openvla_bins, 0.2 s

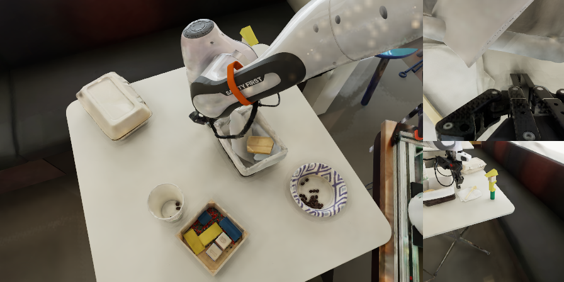R -2 -59 858, 8 51 86, -78 57 -27, 9. Camera 755, -1 -45 -89

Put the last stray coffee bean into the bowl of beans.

132 122 113 127 130 127 0
